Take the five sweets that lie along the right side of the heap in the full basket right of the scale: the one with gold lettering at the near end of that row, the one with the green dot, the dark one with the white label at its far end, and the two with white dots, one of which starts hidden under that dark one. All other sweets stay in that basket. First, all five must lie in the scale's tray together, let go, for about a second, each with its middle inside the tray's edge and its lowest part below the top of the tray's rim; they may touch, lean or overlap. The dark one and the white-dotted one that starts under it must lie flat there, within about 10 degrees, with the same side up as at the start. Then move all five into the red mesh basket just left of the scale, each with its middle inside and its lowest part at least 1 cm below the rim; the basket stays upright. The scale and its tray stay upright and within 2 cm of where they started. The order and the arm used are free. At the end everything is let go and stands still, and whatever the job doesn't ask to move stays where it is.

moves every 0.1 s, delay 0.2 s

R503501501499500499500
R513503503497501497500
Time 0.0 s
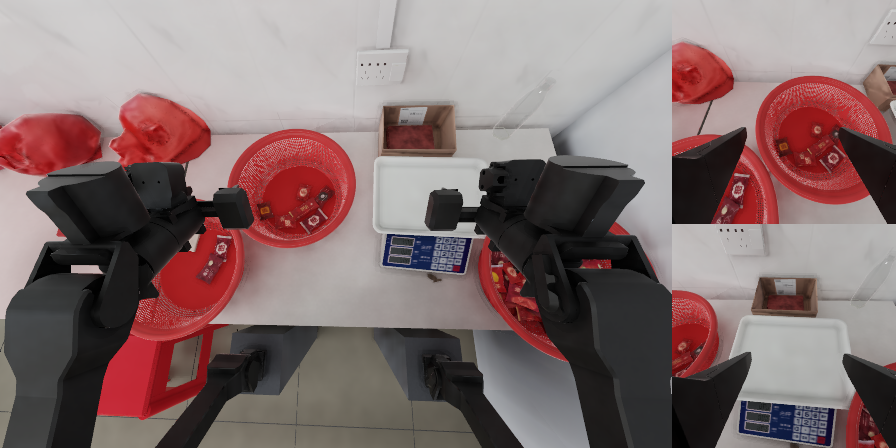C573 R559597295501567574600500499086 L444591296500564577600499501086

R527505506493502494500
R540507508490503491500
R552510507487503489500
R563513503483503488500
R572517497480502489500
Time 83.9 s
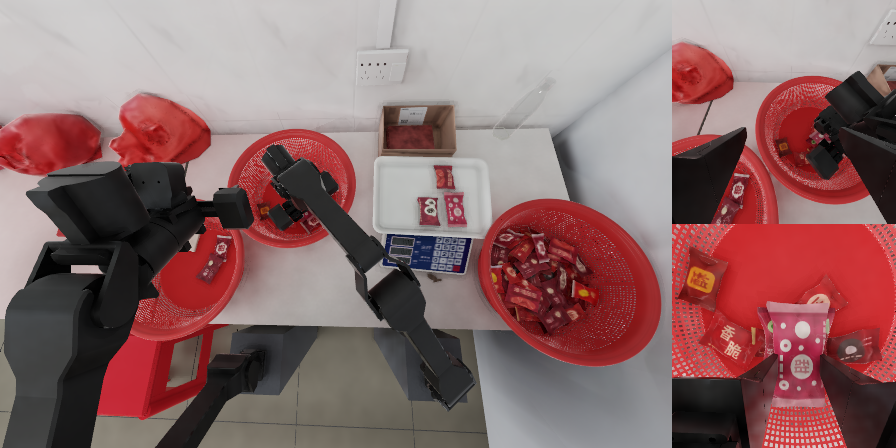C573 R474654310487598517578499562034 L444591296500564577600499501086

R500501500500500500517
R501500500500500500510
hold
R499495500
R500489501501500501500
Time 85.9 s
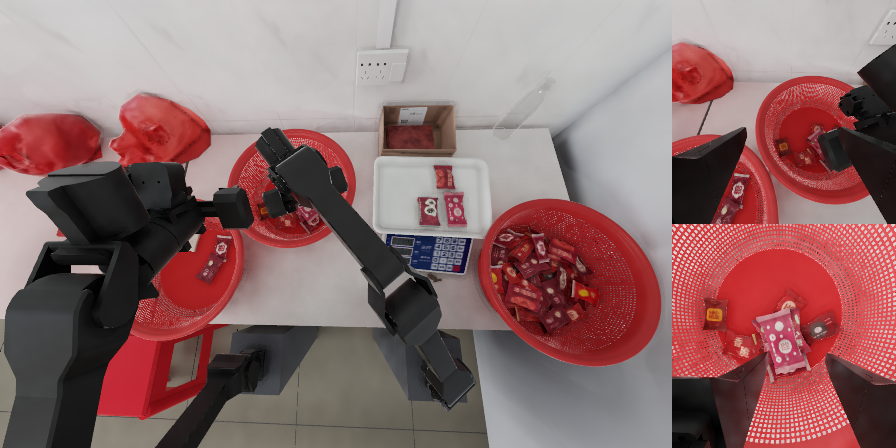C573 R479635310489595527594501534054 L444591296500564577600499501086

R506488500501509501500
R504493500501506501500
R501497500
hold
hold
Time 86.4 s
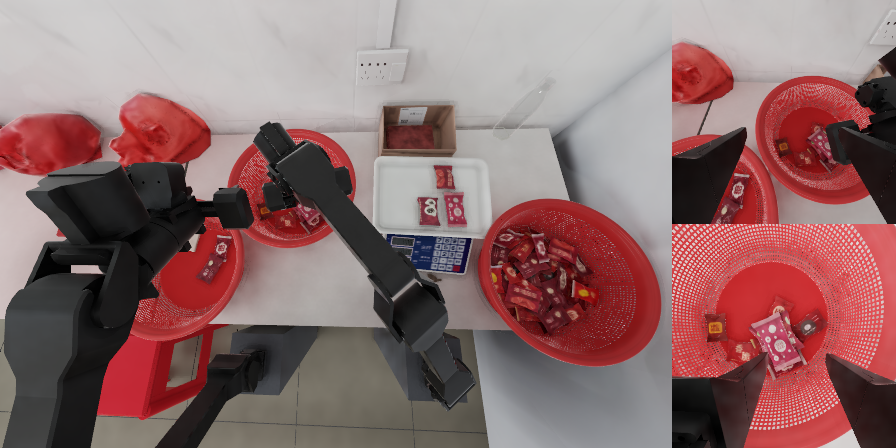C573 R481631310490595531597503523054 L444591296500564577600499501086

hold
R505500502
R517499505499501499500
R533499509499503498500
R548499511499505498500
R560500509499506499500
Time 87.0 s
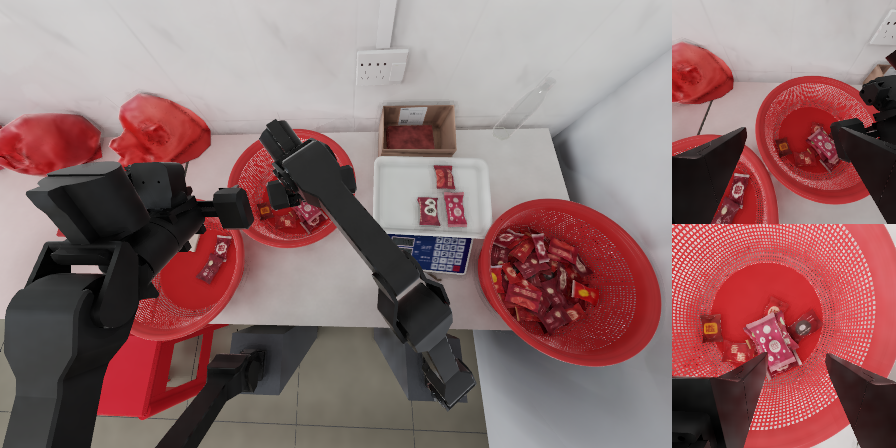C573 R487630311492595530598502521054 L444591296500564577600499501086

R569501505498507499500
R575503500498508498500
R577505493498508498500
R575506486498508499500
R571508480498508499500
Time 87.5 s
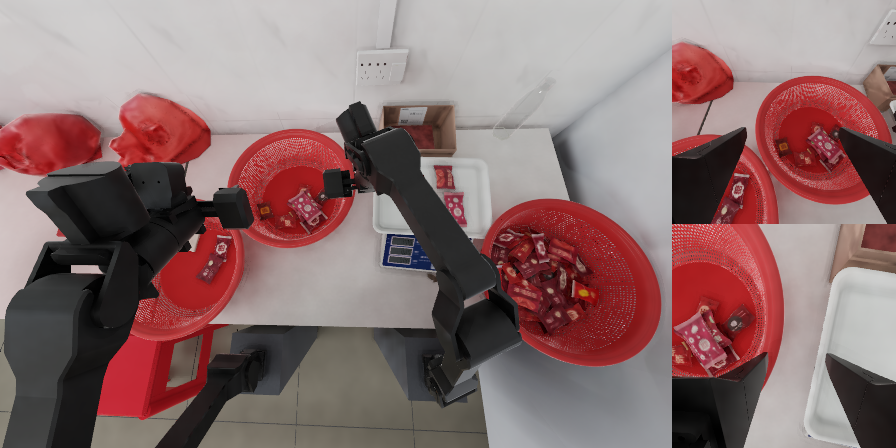C573 R526631312499596528600499507054 L444591296500564577600499501086

R563509476498507499500
R553510475499506499500
R542509476499505500500
R531508481499504500500
R517505488
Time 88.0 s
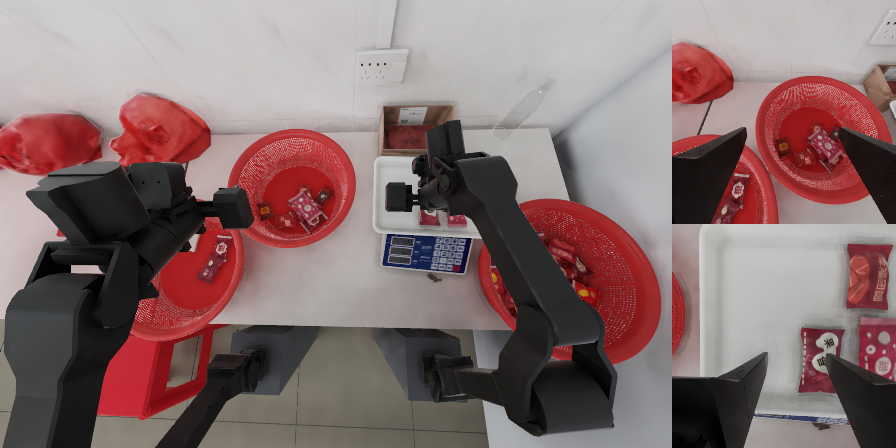C573 R554635301502597525600499495054 L444591296500564577600499501086

R506502495
hold
hold
hold
hold
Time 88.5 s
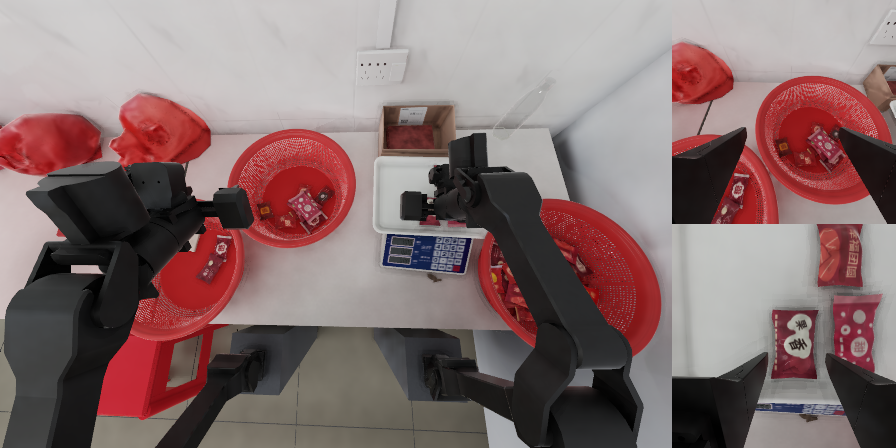C573 R557635299502597525600499494054 L444591296500564577600499501086

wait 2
R500506502
R499511503
R500514504
R500514504
R500510503
R500508502
R500505502
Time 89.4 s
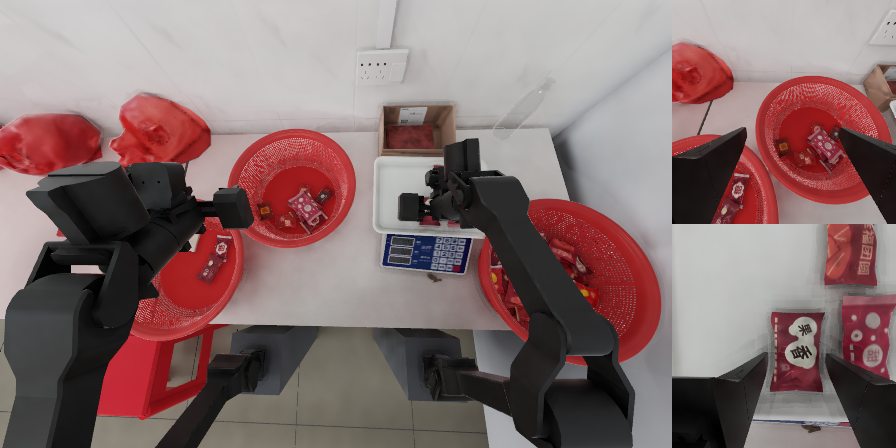C573 R556641300502597525600499494054 L444591296500564577600499501086

R500504501
R500502501500501500475
R500502500500501500475
R501501500500500500489
R500501500500500500494
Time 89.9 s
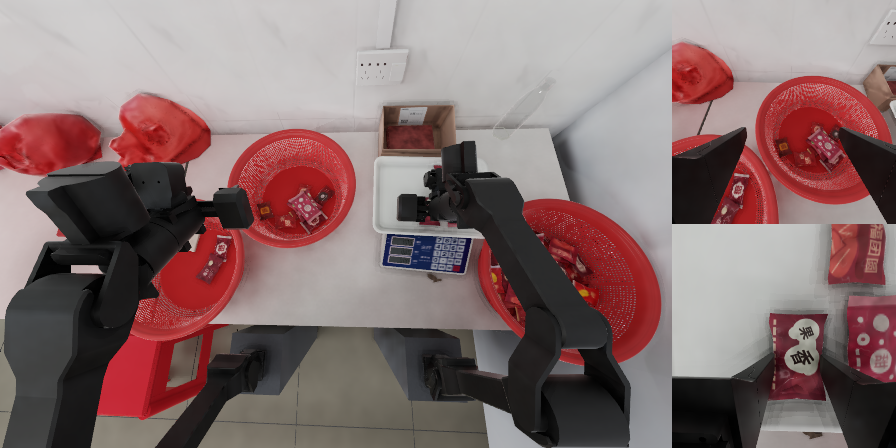C573 R556643300502597525600499494036 L444591296500564577600499501086

R500501500499500500494
R500500500499500500494
R500495499500500500504
R500491497
R499486497
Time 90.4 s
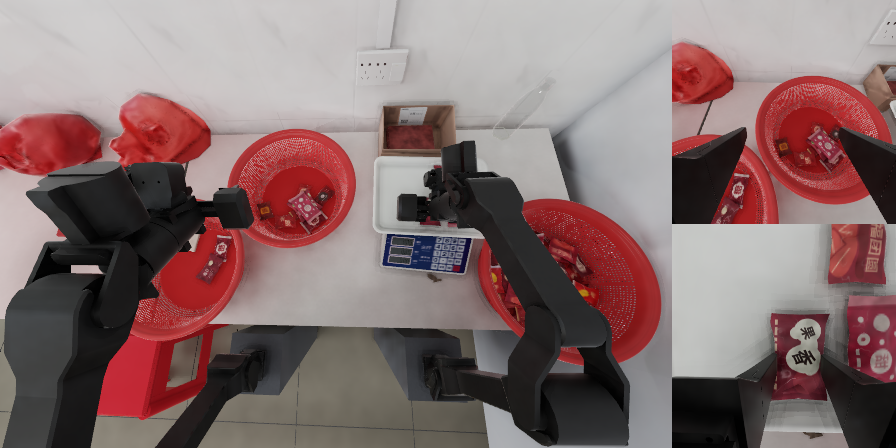C573 R557642300502597524600499494036 L444591296500564577600499501086

R499485497
R498486497500496500500
R497487498500492500500
R496487498500490500500
R496486498500490499500
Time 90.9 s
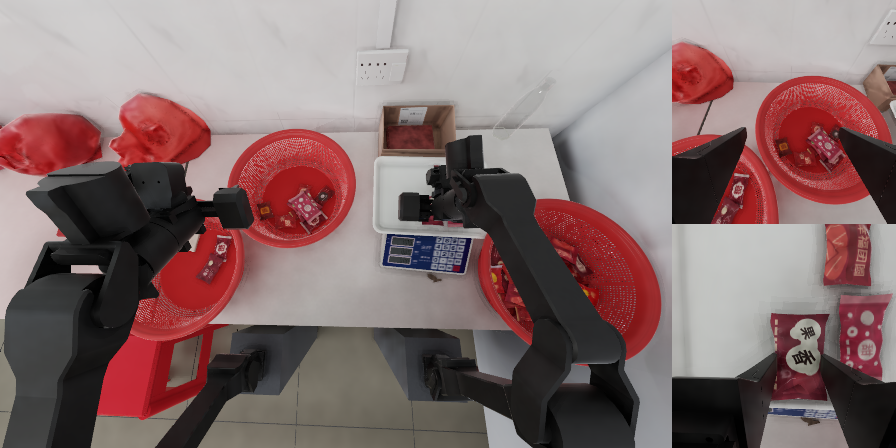C573 R555635299500597524600500501036 L444591296500564577600499501086

R498492499500494499500
R499497500
hold
hold
hold
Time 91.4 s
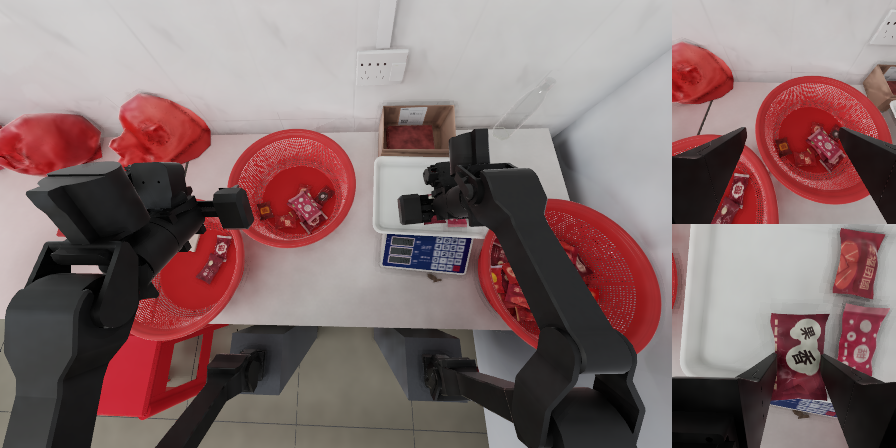C573 R554633298499597524600499509036 L444591296500564577600499501086

hold
R497498503
R486496511501499500500
R469494520501497501500
R452493526501495501500
R437493527502493501500
R426494525502493501500
R417497520502493501500
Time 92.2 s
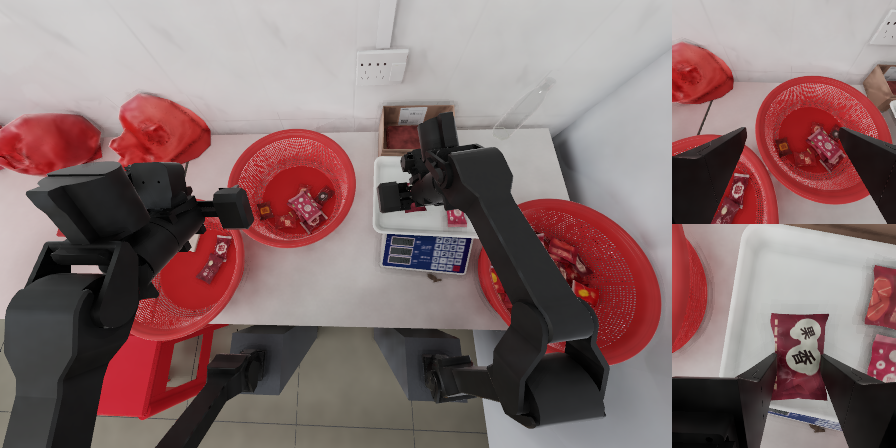C573 R536630308496596526599500515036 L444591296500564577600499501086

R412499512502493501500
R412501503502493502500
R419504495502493502500
R431504491502494502500
R448504490501496502500
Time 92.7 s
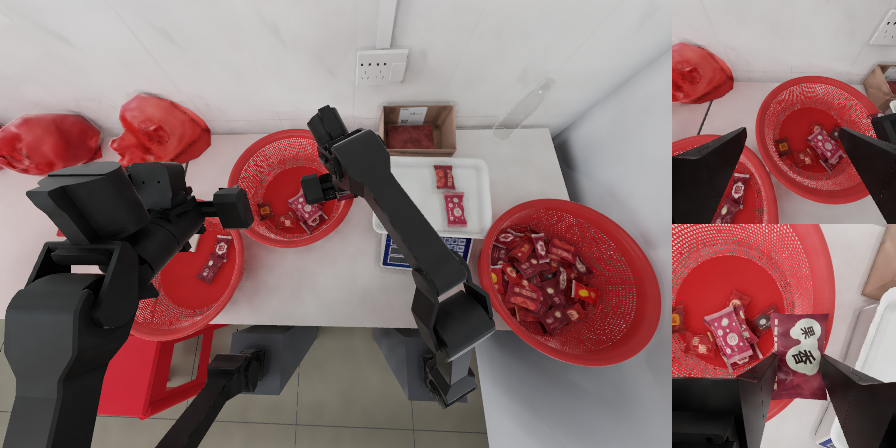C573 R494631312491595529596501528036 L444591296500564577600499501086

R469503493
R488502497
R498501500
hold
hold
